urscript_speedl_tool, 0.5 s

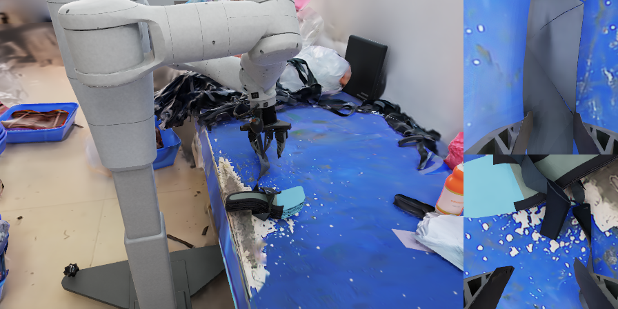R 120 545 853, 19 97 -15, -86 24 45, 55. L 108 647 1039, 2 99 -14, -99 0 -16, 33. Camera 683, 0 54 84, 100 0 0

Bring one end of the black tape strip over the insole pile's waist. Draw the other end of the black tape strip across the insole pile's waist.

speedl(in_tool([0.005, -0.004, -0.003, 0.00, 0.00, 0.07]), a=5) # right
rq_move(80) # right
speedl(in_tool([0.000, 0.000, 0.000, 0.00, 0.00, 0.00]), a=5) # left
rq_move(255) # left
